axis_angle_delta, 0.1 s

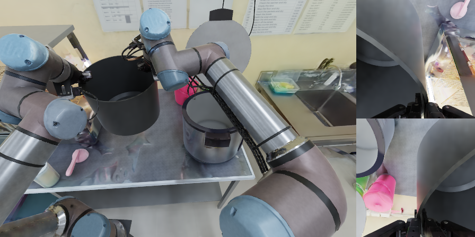R 533 121 563, 62 19 -76, -30 96 -1, 5. L 447 400 564, 70 21 -68, -29 96 0, 5. Camera -85 -9 916, 69 3 -72, 4 -100 0

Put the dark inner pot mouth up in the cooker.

right position: 0.1 -1.9 0.6; rotation: -0.29 0.55 -0.78 3.8; gripper: 0.0
left position: 1.6 -1.3 0.2; rotation: -0.25 0.49 -0.83 3.6; gripper: 0.0
